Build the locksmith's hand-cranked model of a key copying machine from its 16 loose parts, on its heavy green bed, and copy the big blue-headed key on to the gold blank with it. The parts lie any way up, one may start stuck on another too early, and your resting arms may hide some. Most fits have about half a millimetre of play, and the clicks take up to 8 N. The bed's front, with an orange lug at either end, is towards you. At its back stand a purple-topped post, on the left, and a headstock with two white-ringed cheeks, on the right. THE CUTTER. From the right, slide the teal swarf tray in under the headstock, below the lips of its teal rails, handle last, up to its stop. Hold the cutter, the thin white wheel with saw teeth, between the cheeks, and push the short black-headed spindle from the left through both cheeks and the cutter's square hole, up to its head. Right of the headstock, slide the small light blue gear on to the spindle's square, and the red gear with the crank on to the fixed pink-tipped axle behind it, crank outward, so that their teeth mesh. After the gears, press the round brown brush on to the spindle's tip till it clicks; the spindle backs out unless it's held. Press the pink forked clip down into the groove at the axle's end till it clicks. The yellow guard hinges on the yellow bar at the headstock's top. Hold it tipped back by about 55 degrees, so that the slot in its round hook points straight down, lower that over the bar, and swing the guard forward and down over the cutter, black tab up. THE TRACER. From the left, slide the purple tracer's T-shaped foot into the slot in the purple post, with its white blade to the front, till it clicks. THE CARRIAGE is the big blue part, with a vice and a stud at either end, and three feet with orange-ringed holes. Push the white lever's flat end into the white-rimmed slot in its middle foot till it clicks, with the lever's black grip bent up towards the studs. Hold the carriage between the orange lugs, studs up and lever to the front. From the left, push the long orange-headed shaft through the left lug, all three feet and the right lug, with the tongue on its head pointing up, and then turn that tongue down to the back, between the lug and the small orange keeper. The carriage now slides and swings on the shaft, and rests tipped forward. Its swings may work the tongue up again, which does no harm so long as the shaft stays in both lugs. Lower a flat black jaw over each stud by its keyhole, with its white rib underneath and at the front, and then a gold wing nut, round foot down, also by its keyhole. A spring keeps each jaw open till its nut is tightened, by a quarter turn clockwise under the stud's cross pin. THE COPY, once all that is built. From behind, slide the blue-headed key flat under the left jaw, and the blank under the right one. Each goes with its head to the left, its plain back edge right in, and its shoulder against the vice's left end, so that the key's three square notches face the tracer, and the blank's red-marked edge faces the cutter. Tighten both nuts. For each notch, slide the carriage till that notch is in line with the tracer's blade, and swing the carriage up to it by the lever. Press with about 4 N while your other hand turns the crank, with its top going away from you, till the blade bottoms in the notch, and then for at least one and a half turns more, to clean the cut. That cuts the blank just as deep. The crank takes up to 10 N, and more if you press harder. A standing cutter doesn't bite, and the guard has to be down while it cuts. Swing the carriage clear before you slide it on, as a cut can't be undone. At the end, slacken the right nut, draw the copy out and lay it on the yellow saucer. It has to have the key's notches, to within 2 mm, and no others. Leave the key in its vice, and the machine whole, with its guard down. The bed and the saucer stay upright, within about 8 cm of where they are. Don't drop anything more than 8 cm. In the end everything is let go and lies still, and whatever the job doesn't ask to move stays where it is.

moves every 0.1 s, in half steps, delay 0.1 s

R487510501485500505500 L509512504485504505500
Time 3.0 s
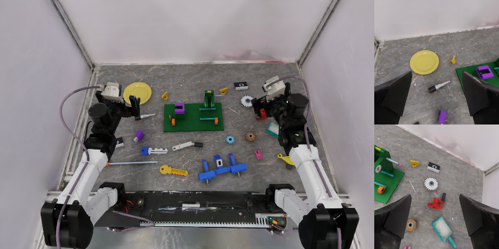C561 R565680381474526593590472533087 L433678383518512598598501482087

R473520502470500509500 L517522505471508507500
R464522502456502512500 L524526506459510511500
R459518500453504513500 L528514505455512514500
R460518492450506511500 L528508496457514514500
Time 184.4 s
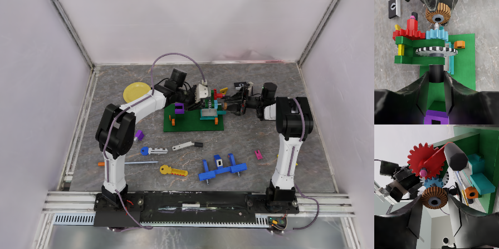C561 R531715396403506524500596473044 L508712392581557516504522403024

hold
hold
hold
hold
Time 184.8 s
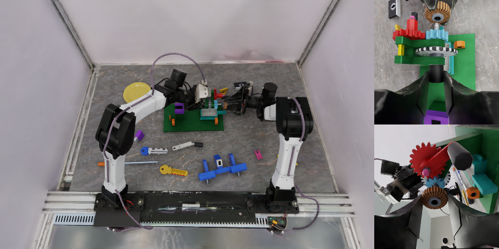C561 R531714396403506525499596473044 L508712392581557516504522403024

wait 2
R497504503
R492504503
R492504503
R492504503
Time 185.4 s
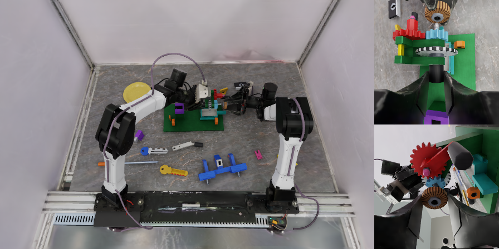C561 R531714396403506525499596473044 L508712392581557516504522403024

R495506502
R497506501
R497506501
R497506501
R497506501
R497506501
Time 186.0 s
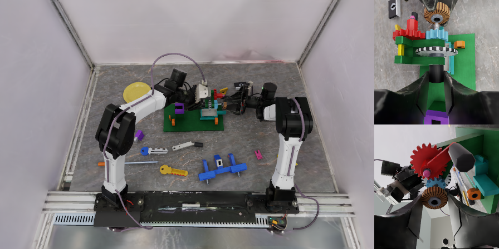C561 R531714396403506525499596473044 L508712392581557516504522403024

R497506501
R498506499
R500504500
R500504500
R500504500
R500504500
R500504500
R500504500
R500504500
R500504500
R500506500
R496506500
R496504500
R497502501
hold
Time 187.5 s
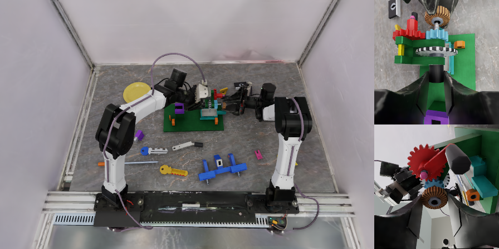C561 R530715396403506525499596473044 L508712393581557516504522403024

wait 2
R500500500
R497498501
R496498500
R494498499
R494498499
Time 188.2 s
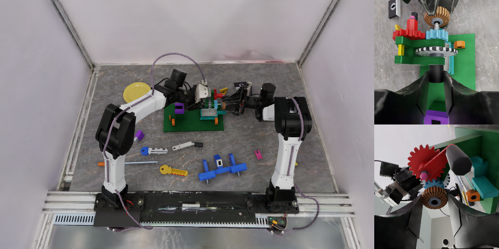C561 R529715396403506525499596473044 L508712393581557516504522403024

R494500499
R492500499497500501490
R492500499
R492500499
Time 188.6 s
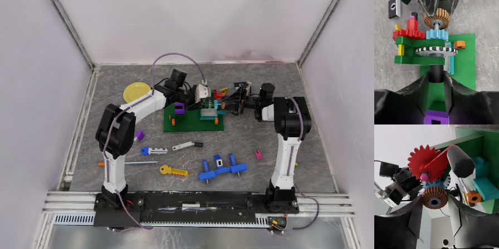C561 R529714396403506525499596473044 L508712393581557516504522403024

R496500498
hold
hold
hold
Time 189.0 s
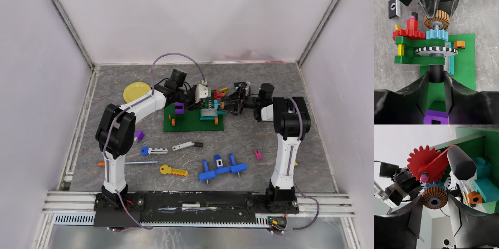C561 R528714396403506525498596472044 L508712393581557516504522403024

R494500499
R486500498
R481502498
R478502500
R480500500 L510498498
R477500499 L517498496
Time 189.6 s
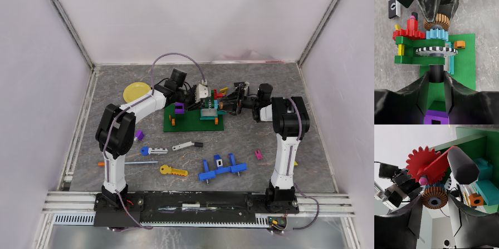C561 R526714396403506525498596472044 L508712393581557516504522403024

R471500496 L523498497
R467500497 L529498497
R477500499 L528498496
R479500498 L528498496
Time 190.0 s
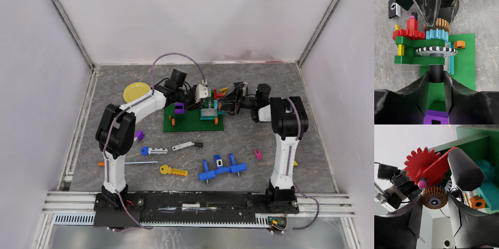C561 R525714396403506525498596472044 L508712392581557516504522403024

R480500496 L528498496
R480500496 L527498498
R486500498 L522498499
R492500499 L515498500
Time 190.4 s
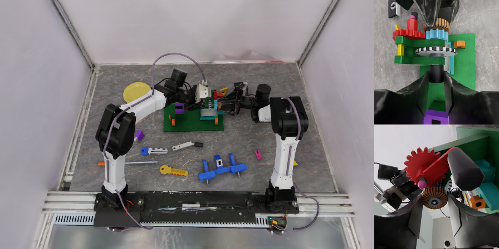C561 R525714396403506525498596472044 L508712392580557516504522403024

R498500499 L511498500
R503500499 L506498501
R507500499 L500498500
R507500499
R506500501
R506502501
R506500501
R506500501
R506502501
R506502501
R506502501
R504502500
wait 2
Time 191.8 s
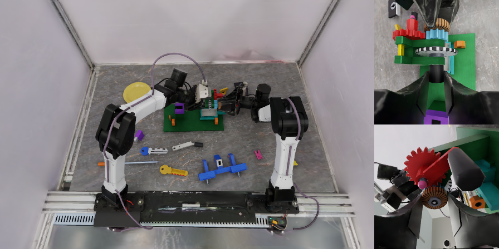C561 R525714396403506525498596472044 L508712393580557516504522403024

hold
hold
hold
R503500499498500499517
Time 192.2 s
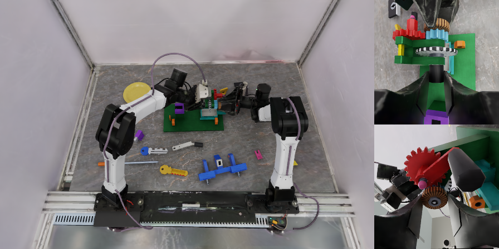C561 R525714396403506525499596472044 L508712393580557516504522403024

R503500499500500500517
R503500499500500500517
R502496501
R502494501
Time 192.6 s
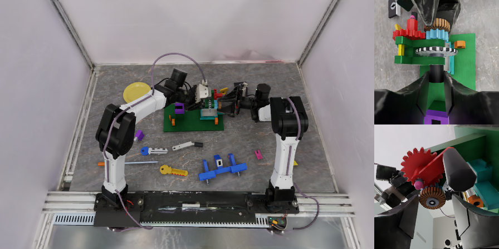C561 R525715396403507524499596470060 L508712393580557516504522403024

R502494501
R502494501
R502494501
R502494501
R502496501
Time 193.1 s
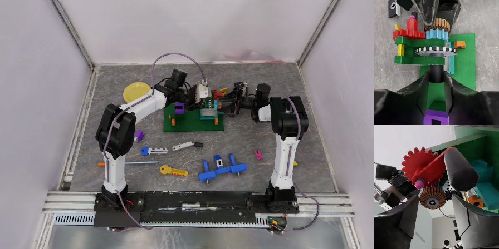C561 R525715396403506524499596472060 L508712393580557516504522403024

hold
hold
hold
hold
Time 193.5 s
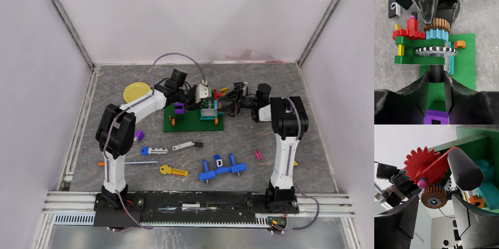C561 R525715396403506525499596473060 L508712393580557516504522403024

L500498500501502498517
L500500500501502498517
L500500500501502498515
L483514495492498503500
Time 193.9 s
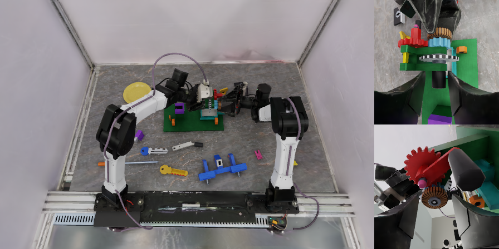C561 R525714396403506525499596472060 L510710393582554517503526404039

L481516494491498505500
L481516494491498505500
L482516492491498505500
L484516491491500505500
L487516490491500505500
L488514493493500506500
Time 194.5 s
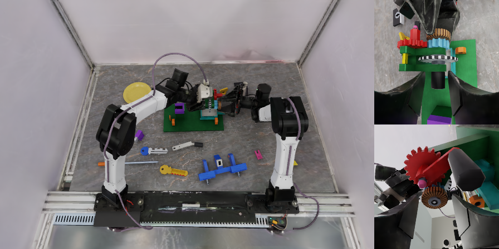C561 R525714396403506525499596472060 L510710392583554516502525403039

L488512497496498505500
L490508502
L494506504
L497504503
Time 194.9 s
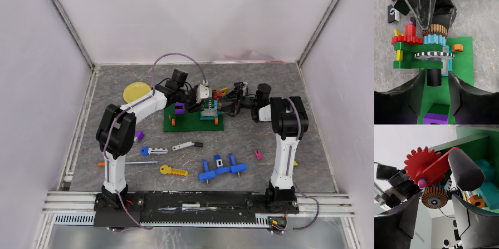C561 R525714396403506525499596472060 L509711391582556514502522403039

L499502502
hold
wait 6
R520502498499500497500 L492480492
R543504496 L487458484498502499500
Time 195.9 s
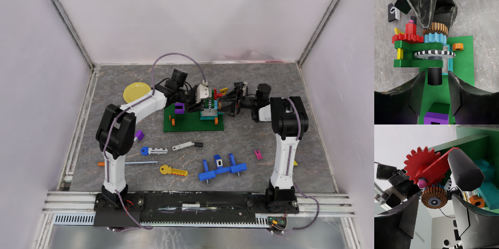C561 R525715396403506524499596472060 L509711392582556515502522403039

R555498499507506490500 L465438485497498497500
R558484503513512486500 L444416489499494493500
R539472501518510484500 L442408497502492490500
R516460498524510480500 L429416498500490485500
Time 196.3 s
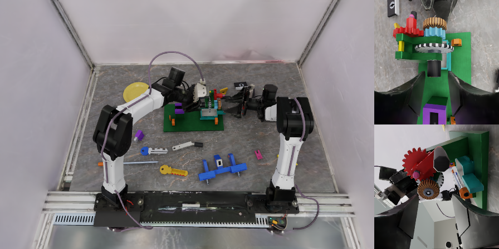C561 R533717396405510529500595469060 L504708392580557516505521402039

R502462501527512477500 L427440493495488485500
R494468499526516474500 L418458489490486483500
R495476502522514479500 L439464489491488485500
R496478500521512476500 L442456488493488482500
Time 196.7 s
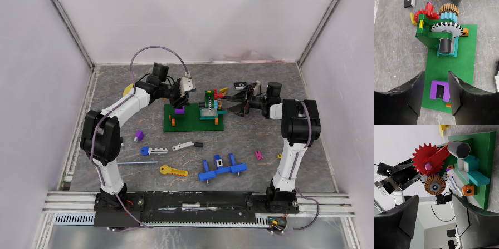C561 R535713395407515535508597477060 L491701394580554524515521403039

R496478500522512473500 L443450487496486479500
R496476494524514469500 L426452486495484476500
R494476493522510474500 L441452490499486478500
R497478492522508473500 L440448492500486478500
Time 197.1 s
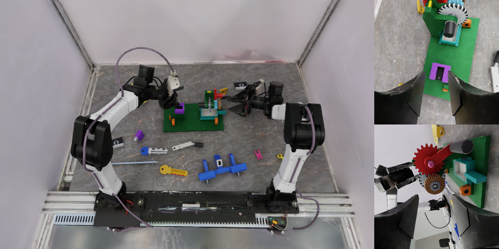C561 R536712395412523542517597483060 L480700393580552530525516405039

R498484490521508472500 L444452483501486477500
R498488484520508467500 L431456477499484476500
R497484488518506473500 L445458481500486478500
R499484487521506472500 L442456482502486479500
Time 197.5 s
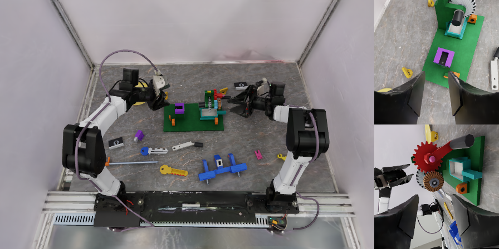C561 R537711393417530547527595487060 L468697392579547538536513408039

R503490484520506469500 L446460475502486479500
R504494476519506465500 L432466465499482476500
R501488483517504470500 L444466472500486478500
R507488479519502467500 L447464471502486479500
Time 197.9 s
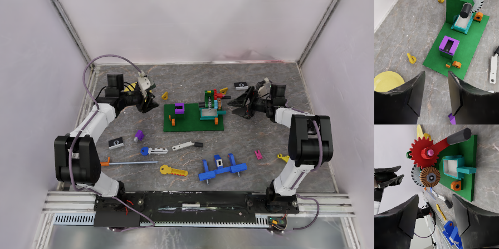C561 R538711390422537551538592491060 L457696389577543547548510413039

R511496474517502464500 L449468466503486477500
R513500469517502464500 L447476460502486479500
R517500459519500456500 L445476461502484479500
R524502454519498450500 L455474463504486480500
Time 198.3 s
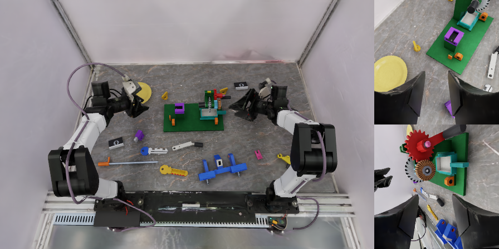C561 R540711386429545554551586495060 L446695385574538555558506419039

R531508443520496443500 L465480464504490480500
R538514436517494440500 L472484464503490482500
R542520431515492439500 L488480477504496486500
R548524429511490437500 L502478486505502489500
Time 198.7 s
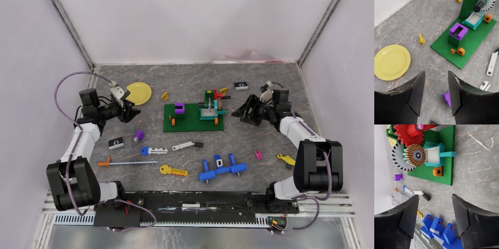C561 R545712377440556557569572501060 L438695380570534563566503425039

R551526426509488439500 L509478493504506491500
R554526423507488438500 L509482493503506493500
R558526420505486437500 L507484494503504493500
R559526418502484438500 L507484494503504493500
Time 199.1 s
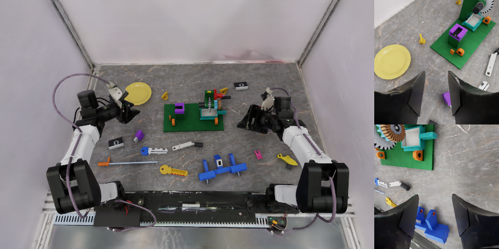C561 R551715366454568557585552507060 L438694380571533563566502425039

R560526419502482438500 L507486494502504494500
R560526419500480439500 L506490496
R561524422498480443500 L503496497
R558520431496480448500
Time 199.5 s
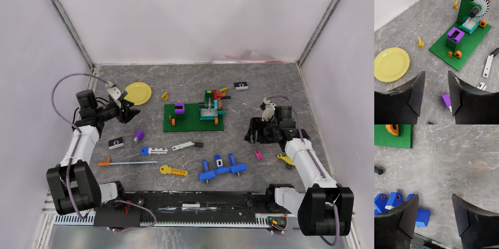C561 R559718354469578555595528514060 L439692379572530562565501424039

R551516441497482455500
R541520454497486462500
R533522464498488469500
R526520474498490475500
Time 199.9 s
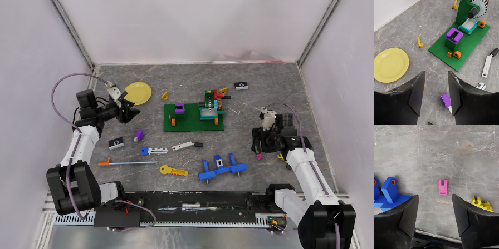C561 R565721346480584551597511520060 L439692379573530562564501423039

R522514483500492480500
R514510493502494486500
R509512499505496489500
R505512504506496492500
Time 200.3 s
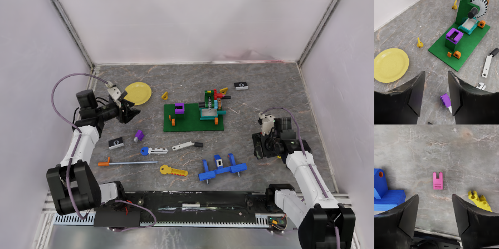C561 R568724342485586548597504523060 L439692379573530562564501423039

R503512508505496493500
R502506516509496495500
R502498520510498496500
R502496520510498496500
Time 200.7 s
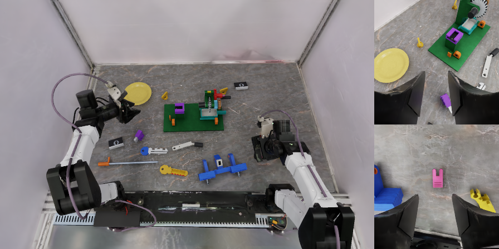C561 R568727340485587546597504523060 L439692379573530562564501423039

R502494520509498495500
R501494518509498495500
R501494518509498495500
R501494518509498495500
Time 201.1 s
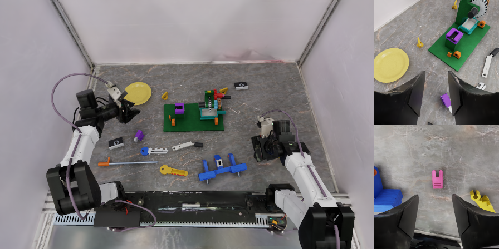C561 R568728341486587547597503524060 L439692379573530562564501423039

R500494515508498497500
R502496512505498498500
R502498505
hold
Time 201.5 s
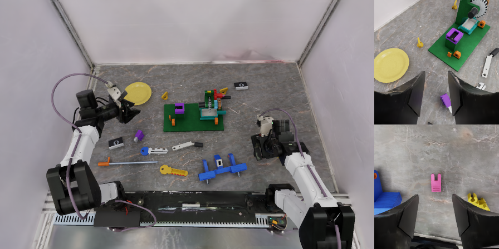C561 R568727343486586550597501525060 L439692379573530562564501423039

hold
hold
hold
R502520501500502500484
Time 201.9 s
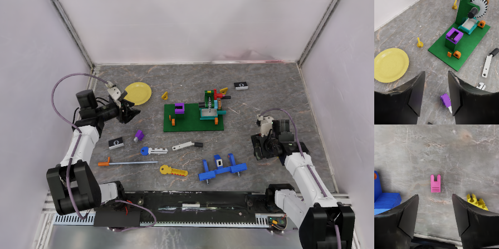C561 R568727343486585550597501525060 L439692379573530562564501423039

R500534504500502500484
R501544507500502500488
R502528510
R500518515506502501500
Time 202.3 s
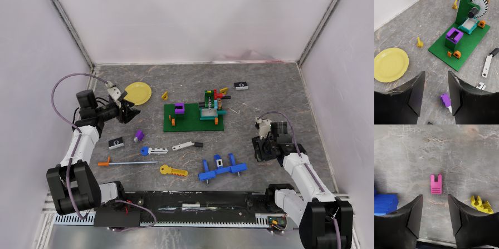C561 R568732342486587548597501525045 L439692379573530562565501424039

R497512516506500501500
R497518512
R499516508
R499514508
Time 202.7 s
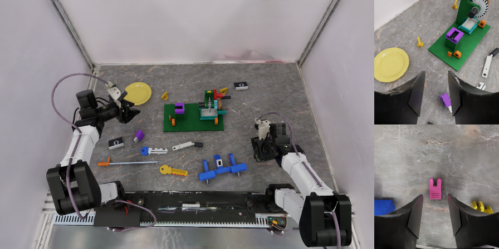C561 R569735343487586549597501525045 L439692379573530562565501424039

R499512508
R499514506
R498514504
R498508504
